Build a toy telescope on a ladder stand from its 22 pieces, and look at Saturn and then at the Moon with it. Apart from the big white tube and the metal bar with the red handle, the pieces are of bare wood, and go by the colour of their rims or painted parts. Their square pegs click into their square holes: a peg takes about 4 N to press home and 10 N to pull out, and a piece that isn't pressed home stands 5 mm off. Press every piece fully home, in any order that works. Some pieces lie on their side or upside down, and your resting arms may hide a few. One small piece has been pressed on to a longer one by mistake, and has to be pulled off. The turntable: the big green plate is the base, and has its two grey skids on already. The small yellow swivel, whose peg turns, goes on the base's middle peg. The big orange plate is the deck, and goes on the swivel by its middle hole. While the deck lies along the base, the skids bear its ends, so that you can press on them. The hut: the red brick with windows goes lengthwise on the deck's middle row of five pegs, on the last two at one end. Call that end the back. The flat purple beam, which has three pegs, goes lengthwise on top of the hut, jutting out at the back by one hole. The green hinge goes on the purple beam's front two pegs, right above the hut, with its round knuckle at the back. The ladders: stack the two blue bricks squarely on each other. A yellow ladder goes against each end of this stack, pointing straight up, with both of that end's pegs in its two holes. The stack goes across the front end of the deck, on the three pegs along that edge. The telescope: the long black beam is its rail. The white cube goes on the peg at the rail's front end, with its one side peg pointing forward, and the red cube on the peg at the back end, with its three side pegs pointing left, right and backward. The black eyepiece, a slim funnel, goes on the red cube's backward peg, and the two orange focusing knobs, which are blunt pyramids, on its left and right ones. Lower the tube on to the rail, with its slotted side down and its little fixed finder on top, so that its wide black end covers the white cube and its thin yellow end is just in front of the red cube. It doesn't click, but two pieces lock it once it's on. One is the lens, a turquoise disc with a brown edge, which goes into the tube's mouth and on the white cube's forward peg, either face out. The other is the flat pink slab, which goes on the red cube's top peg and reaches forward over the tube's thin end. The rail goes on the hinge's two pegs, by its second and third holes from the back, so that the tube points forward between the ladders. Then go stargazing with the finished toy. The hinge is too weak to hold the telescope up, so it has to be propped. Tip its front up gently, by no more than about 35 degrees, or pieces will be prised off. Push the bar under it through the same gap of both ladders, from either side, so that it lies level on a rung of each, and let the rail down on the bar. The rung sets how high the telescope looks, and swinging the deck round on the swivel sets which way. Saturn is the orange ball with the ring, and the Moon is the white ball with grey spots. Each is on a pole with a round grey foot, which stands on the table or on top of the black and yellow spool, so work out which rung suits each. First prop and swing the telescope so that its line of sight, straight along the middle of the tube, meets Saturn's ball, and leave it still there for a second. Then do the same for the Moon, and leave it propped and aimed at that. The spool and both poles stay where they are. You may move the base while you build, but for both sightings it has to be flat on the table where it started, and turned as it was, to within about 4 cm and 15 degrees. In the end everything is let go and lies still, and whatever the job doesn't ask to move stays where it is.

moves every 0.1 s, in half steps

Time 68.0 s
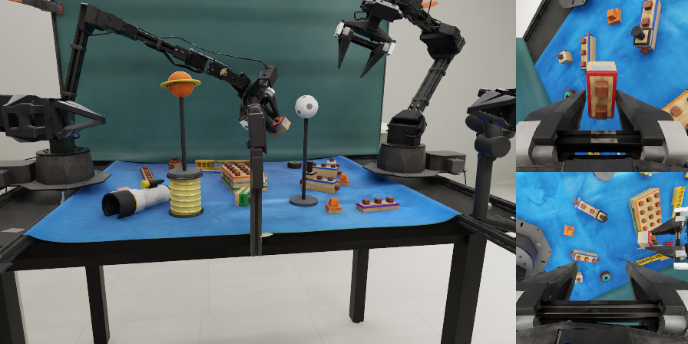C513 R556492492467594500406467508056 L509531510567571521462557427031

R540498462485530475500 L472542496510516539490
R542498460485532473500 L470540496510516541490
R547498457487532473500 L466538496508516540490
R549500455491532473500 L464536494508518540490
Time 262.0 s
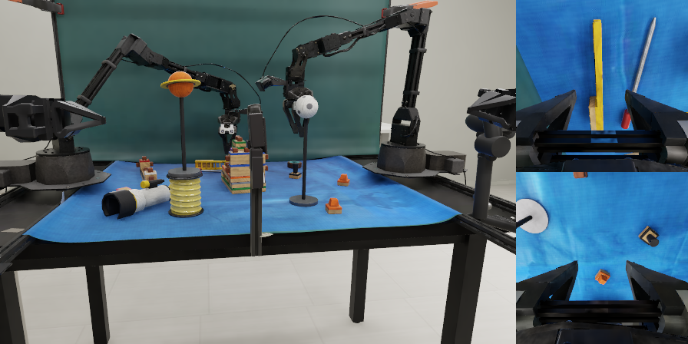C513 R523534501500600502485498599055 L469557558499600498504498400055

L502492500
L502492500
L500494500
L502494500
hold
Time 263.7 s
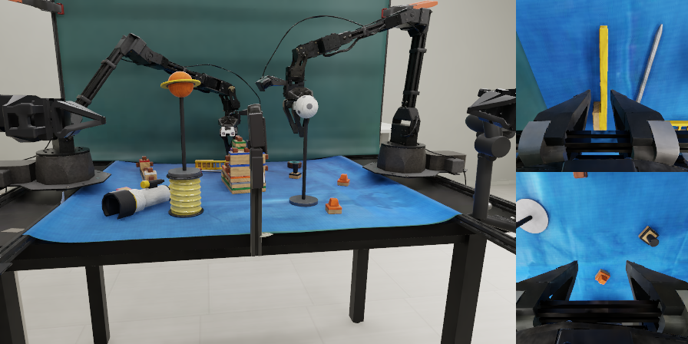C513 R523534501500600502485498599055 L470558560503600502505502400019

L492540492496498506500
L493536490496500506500
L493534490496500506500
L495534490496500506500
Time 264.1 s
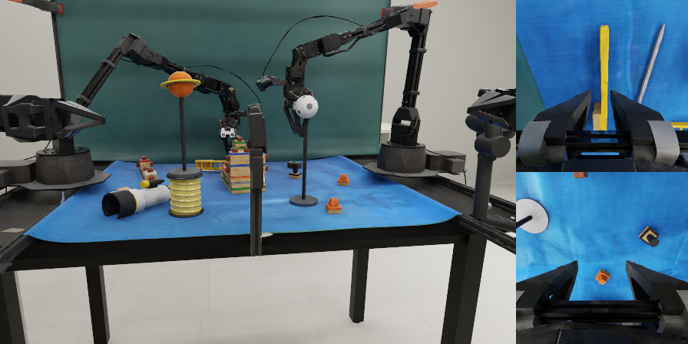C513 R523534501500600502485498599055 L470559560502600502505502400019

L492534492496500506500
L496526492496500506500
L496516496
L500506496
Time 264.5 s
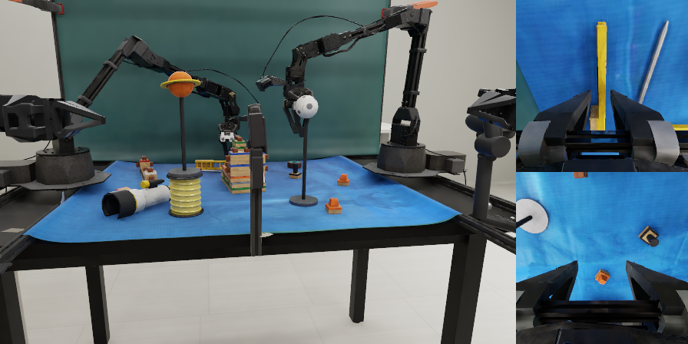C513 R523534501500600502485498599055 L469563559500600500505500400019

hold
hold
hold
hold
hold
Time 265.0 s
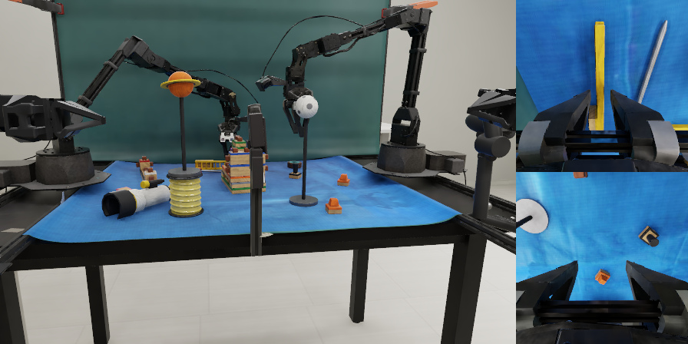C513 R523534501500600502485498599055 L469563559499600500505500400019

L502496502
hold
L502506500
L504510500
L504512500
L502514502
L502514500
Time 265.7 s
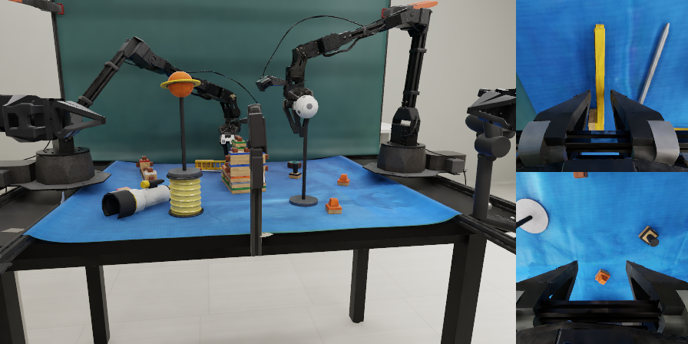C513 R523534501500600502485498599055 L470565559500600500505500400019

L500516500
L500514500
L498516500
L498518498
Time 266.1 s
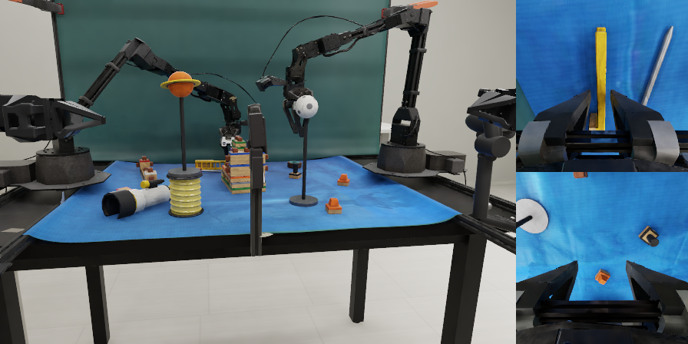C513 R523534501500600502485498599055 L470567559500600500505500400019

L496520496
L494516496
L496510496
L496510496
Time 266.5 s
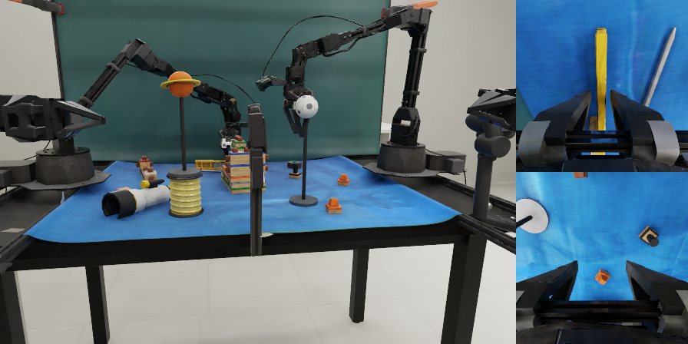C513 R523534501500600502485498599055 L470568559500600500505500400019

L496508496
L496506496
L496506496
L496504498
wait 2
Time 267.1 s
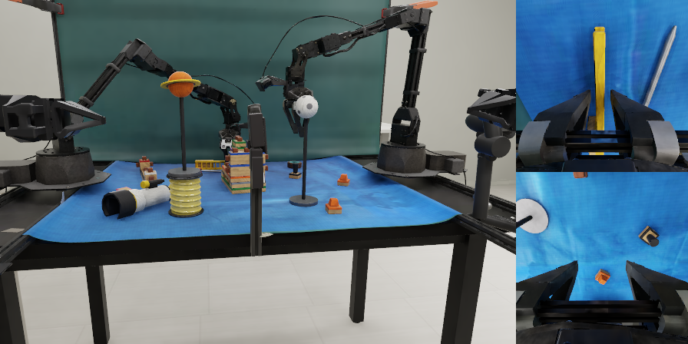C513 R523534501500600502485498599055 L470569559500600500505500400019

hold
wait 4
L500500500500500498481
L500500500500500498481
L500498500500500500493
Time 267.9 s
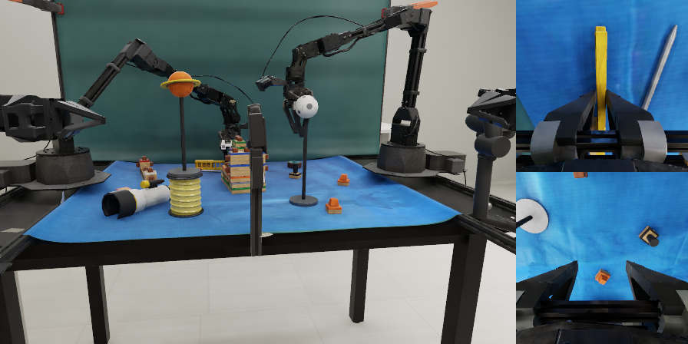C513 R523534501500600502485498599055 L469569559500600500505500400006

L500498500500500500495
L500498502500500500495
L502496500500500498495
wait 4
R506502502487502509500
R514504505473504517500
R510502505468508526500
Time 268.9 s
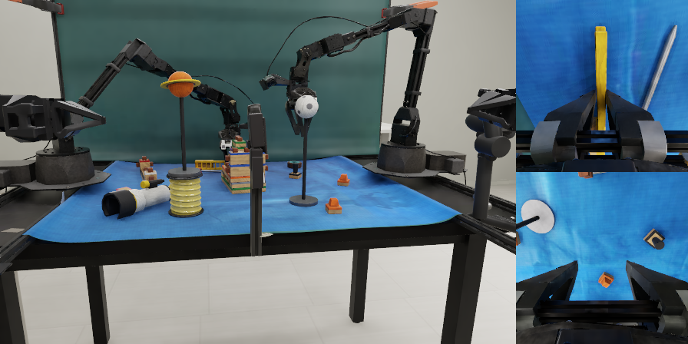C513 R524534502493600493485506599055 L469569559500600500505500400006

R502502500470512530500
R493500490472514532500 L500478500
R487498487474516535500 L498458500500500502495
R481494489478520535500 L516434503504492496495
